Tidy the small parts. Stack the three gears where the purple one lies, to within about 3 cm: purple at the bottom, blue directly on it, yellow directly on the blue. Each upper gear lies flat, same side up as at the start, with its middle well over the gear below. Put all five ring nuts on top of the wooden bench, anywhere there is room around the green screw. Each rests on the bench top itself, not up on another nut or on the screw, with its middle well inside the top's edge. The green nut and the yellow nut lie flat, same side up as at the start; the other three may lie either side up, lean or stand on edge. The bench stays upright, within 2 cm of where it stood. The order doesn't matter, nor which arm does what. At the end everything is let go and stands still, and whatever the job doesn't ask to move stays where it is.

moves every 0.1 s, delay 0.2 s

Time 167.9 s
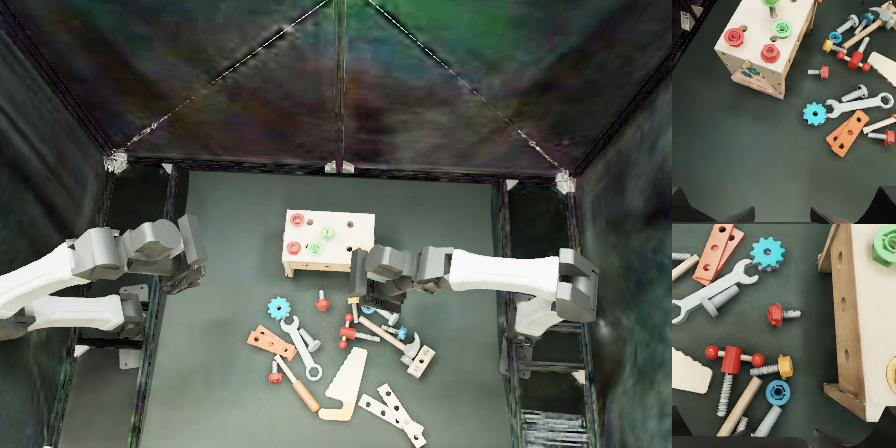C568 R526817331451587503506500600055 L427784336557580518532499405048

R500500496500500504500
R498497496500500505500
R497498497500500505500
R499499496500500503500
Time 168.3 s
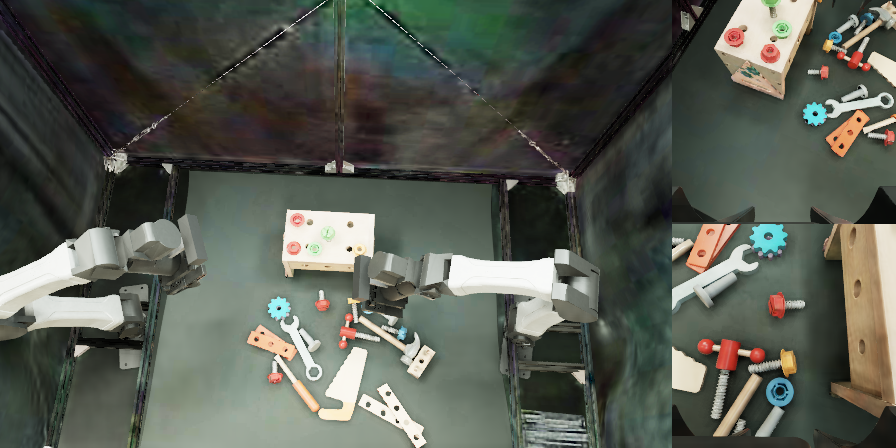C568 R526822331449586503506500600056 L427784336557580518532499405048

R498499496500499503500
R497499497500499503500
R498502497
R499501496
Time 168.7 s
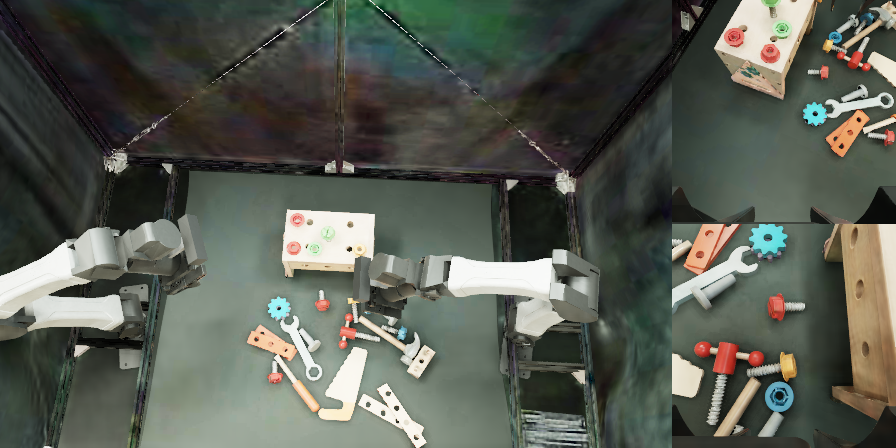C568 R526824331448585504506499600056 L427784336557580518532499405048

R499500496
R499499497
R499498497
R500498496
